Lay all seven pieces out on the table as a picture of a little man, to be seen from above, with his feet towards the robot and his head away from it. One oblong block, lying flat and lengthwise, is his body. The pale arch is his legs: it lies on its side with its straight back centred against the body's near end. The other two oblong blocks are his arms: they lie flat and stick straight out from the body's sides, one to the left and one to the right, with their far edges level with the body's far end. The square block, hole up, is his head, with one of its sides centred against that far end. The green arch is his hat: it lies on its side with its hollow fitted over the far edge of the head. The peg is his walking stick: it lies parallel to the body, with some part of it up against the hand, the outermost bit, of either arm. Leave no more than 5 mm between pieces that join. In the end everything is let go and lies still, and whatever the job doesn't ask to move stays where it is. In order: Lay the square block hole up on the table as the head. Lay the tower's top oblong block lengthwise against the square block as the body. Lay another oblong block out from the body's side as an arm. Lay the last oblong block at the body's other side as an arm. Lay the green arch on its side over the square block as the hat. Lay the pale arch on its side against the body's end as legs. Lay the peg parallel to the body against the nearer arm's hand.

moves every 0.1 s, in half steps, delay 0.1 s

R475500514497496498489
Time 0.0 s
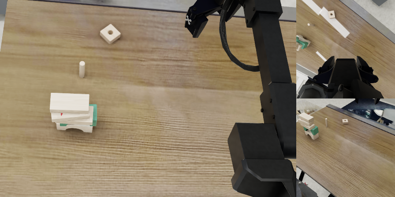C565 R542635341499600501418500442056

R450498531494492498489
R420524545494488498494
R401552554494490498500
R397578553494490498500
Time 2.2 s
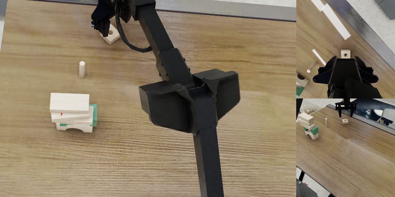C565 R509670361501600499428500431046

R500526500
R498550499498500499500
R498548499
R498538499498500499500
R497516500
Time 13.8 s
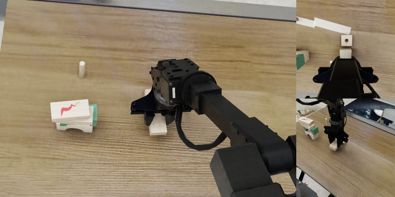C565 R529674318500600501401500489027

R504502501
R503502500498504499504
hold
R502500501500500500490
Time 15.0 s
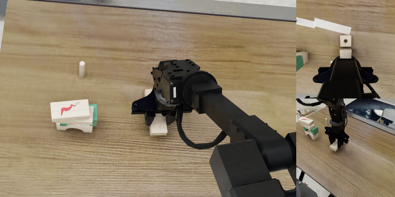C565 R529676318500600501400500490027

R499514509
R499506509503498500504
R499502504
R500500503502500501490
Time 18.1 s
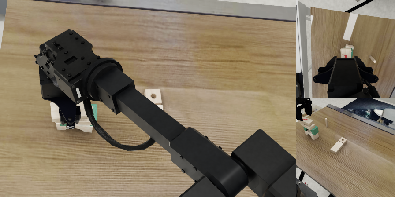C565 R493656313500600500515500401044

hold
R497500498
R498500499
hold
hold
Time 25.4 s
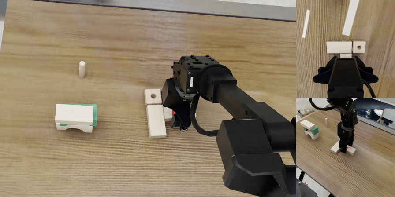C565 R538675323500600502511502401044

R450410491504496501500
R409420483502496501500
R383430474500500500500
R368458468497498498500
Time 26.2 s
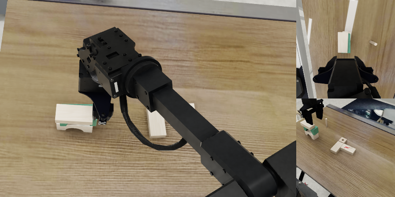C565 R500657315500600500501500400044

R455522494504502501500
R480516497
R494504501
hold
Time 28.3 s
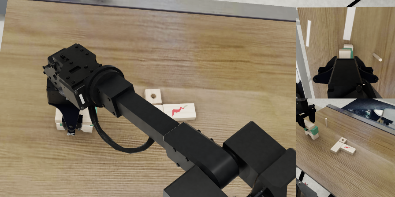C565 R494664314500600501500501400044

hold
R500500500500500500476
R500500500500500500476
R498500499500500500487
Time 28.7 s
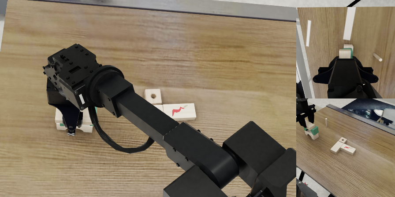C565 R494664314500600501500501400027

R501502498500500500493
R500500500500500500494
R500500500500500500494
R510472510503502502504
R517442520506504505490
R548452523503500502490
R579468521500498500504
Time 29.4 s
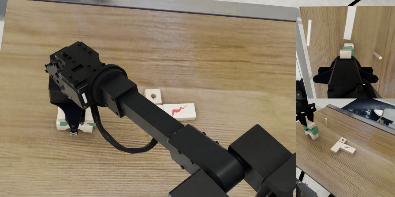C565 R497660315500600502503502400027

R596506525497498498500
R603540526494496498490
R576562518496498499490
R551566515499500502504
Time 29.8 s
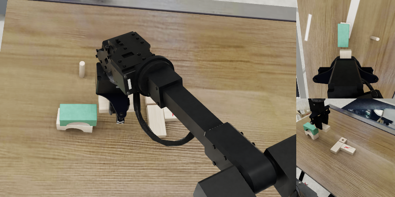C565 R515666320500600501509501400027

R528558506
R512542504500500500490
R505520504
R504506501500500500504
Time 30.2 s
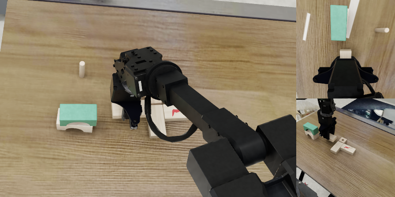C565 R517674321500600501510501401027

hold
R503500502500500500490
R503514500
R506528499499500502504
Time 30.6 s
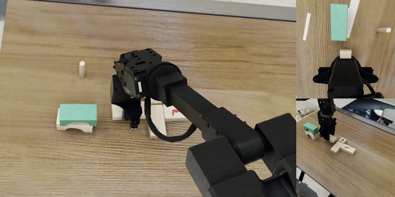C565 R517674321500600502511502401027

R508526499
R509518501500502500490
R505508504
R503504500500500500504
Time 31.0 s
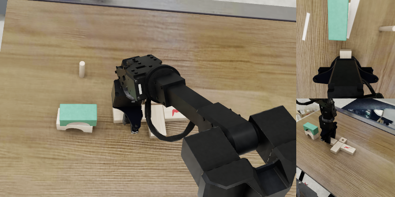C565 R518678321500600501511501401027

hold
R502500501500500500490
hold
R500498503500500500504
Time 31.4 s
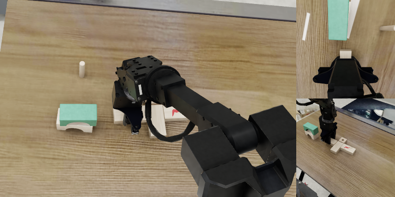C565 R518678321500600501511501401027

R502500501500500500519
R502500501500500500519
R500500500500500500512
hold
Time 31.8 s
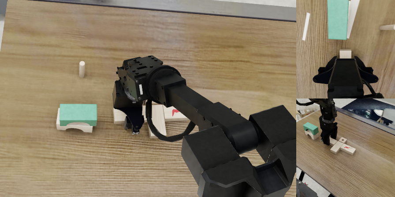C565 R518678321500600501511501401045

hold
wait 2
R497468508505500504500
R496438512509502504500
R485424507507502510500
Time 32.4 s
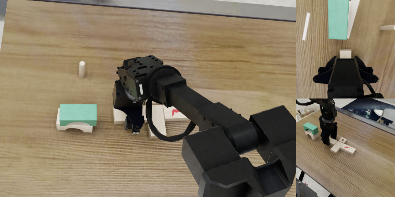C565 R518676321499600501511502401045

R476420500501502518500
R439428485495502534500
R407434474493500547500
R411464472495500548500
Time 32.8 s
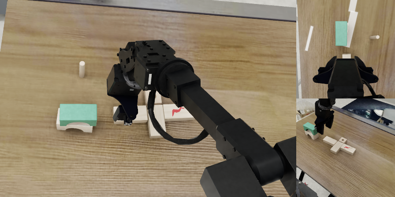C565 R505662318472596497506499400045

R423488476497502545500
R449506485499502532500
R468516489499500522500
R485510494499500512500
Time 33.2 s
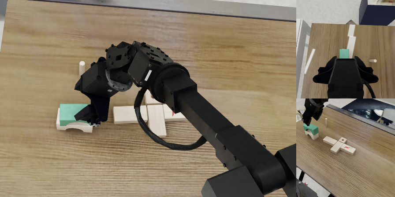C565 R495660316451587499505502400045

R496506495
R497502498
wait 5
R500520497500498497500
R502540497
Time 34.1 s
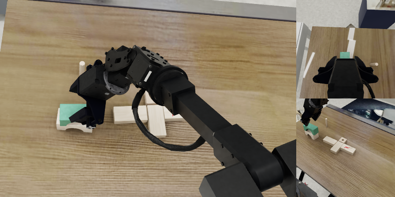C565 R495662316450587499506502400045

R501536496
R500524497
R498512499
R500506497
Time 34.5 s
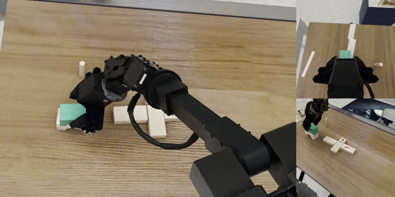C565 R495668316451587498506501400045

hold
hold
hold
R500498500502500501476
R500500500502500501476
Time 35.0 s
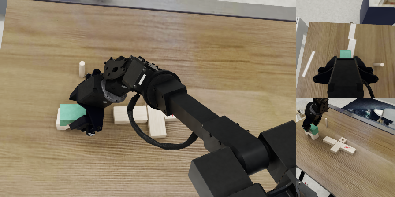C565 R495668315451587498506501400034

R500500500500500500487
R500498500500500500493
R500500500500500500493
R500500500500500500493
R496478502498498499490
R494456505495496496490
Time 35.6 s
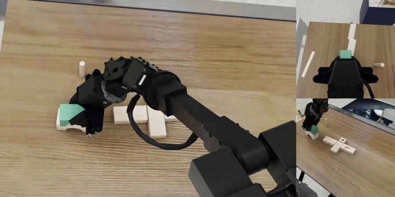C565 R495668315451587497505500400029

R493474490477482478490
R487496481462470464490
R484504468461466442490
R491512454462466420490
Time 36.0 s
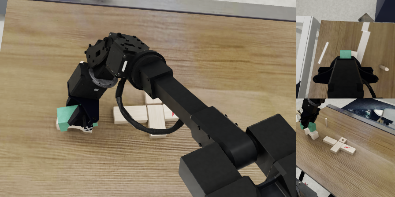C565 R495665311479593469516472405029

R488510452481468414490
R487514453496472410490
R489516455513476411490
R489518460529476412490
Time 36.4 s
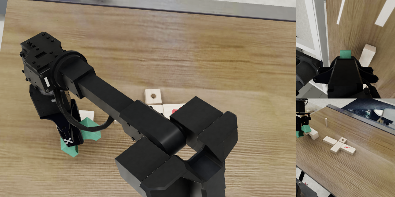C565 R496666303545583466506460409029

R491520469541478423490
R490520473548478434490
R497520480543484447490
R502524484537486460490
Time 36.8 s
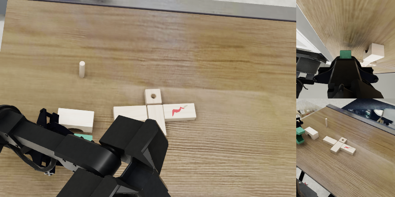C565 R496670299582557497505489401029

R498522496526492482490
R492520504514496498490
R494510505506500502490
R498504503
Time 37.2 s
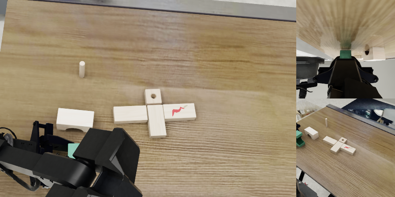C565 R496673298587549506507500400029

hold
hold
hold
R499498502502500501518
R499498502503500500518
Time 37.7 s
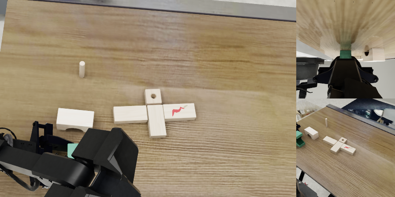C565 R496673298587549506507500400033

R499500502503500500511
hold
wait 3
R485492494496500499500
R470484490494500498500
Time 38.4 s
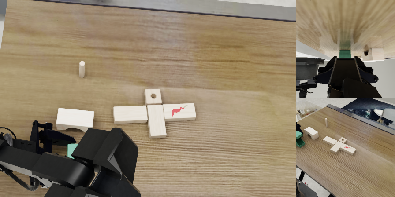C565 R495673299586550507507502400044

R472454502501520506500
R481432513507538515500
R497434515510566520500
R512444511512588521500
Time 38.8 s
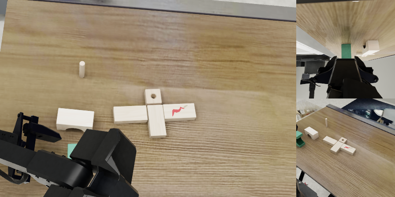C565 R489663298581556482475506403044

R531456512507596518500
R539462511505598514500
R538472513502598511500
R536482512500598510500
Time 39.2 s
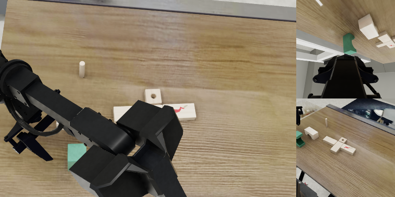C565 R493657298547564439418505443044

R532494511497588508500
R527498510495578506500
R516512505493558502500
R510524500492540501500
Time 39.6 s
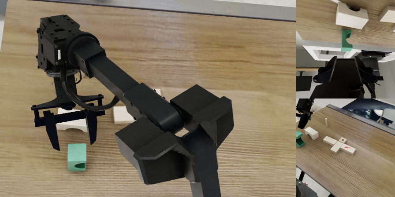C565 R496658299514563423401502484044

R506516499494522501500
R504506498497508500500
R502498501
hold
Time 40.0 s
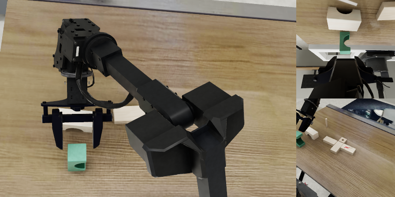C565 R497660299507562422400501492044

hold
R500522497498500503500
R498546496498496503500
R498544493
R496534492498496499500
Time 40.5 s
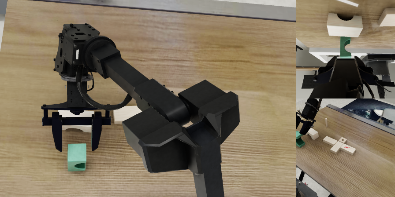C565 R496665298506561421400501493044

R496516495
R498506496
hold
hold
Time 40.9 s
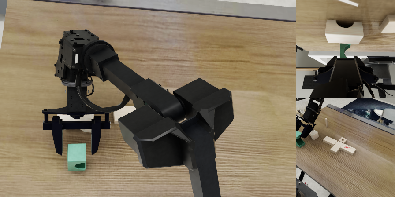C565 R496667299506562422400501493044

R500504497
R500502497
hold
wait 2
R500500500500500500476
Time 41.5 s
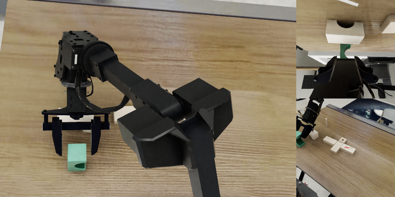C565 R496667298506562421400500493044

R500500500499500502476
R500500500499500502487
R500500500500500500493
R500500500500500500493
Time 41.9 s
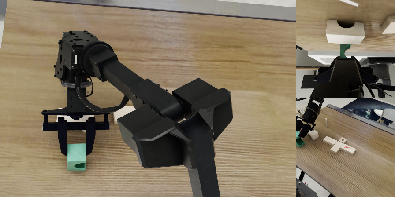C565 R496667298506562421400500492028

R500500500500500500493
R502474507504504498490
R502446514511504495490
R507448520519510477490
R514452525527516460490
R522464534535526446490
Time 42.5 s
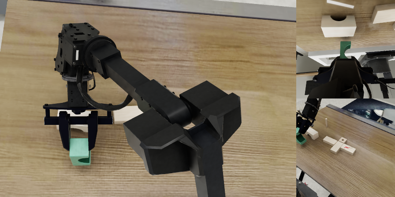C565 R498662301512567427402518501028

R528470540542532439490
R537478552550536442490
R544482562556540444490
R547488564558540448490
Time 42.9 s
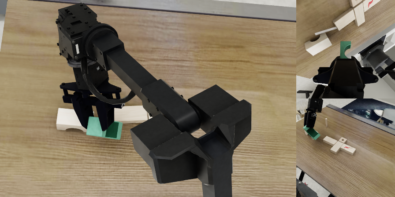C565 R506659310532578446425555536028

R544494565561538453490
R548502560563540457490
R549508558564540460490
R545514553568538465490
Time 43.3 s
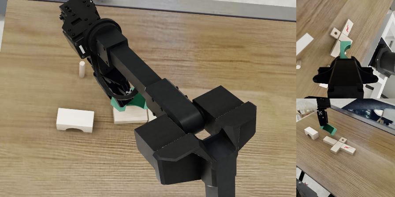C565 R516661325550584478464543583028

R541518549570536472490
R534536535558530478490
R528546530549524484490
R521542523534516490490
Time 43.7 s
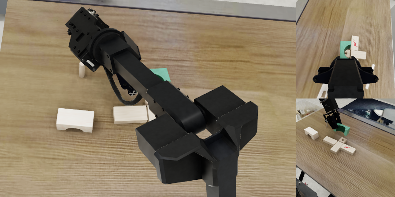C565 R522666333559581501486509599028

R514538515522510497490
R510522507511506498490
R506506502
R505498504
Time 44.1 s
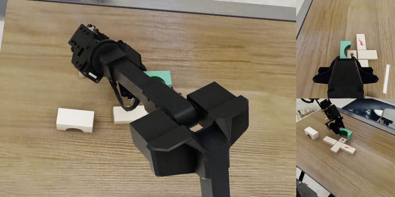C565 R523671334561579506489500599028

R505498504
R505498504
R503498502
hold
hold
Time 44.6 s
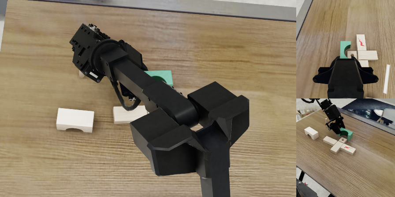C565 R523671335561579506490500599028

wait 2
R498514499500498500490
R498530496497498500490
R493528492496496499490
R493520490
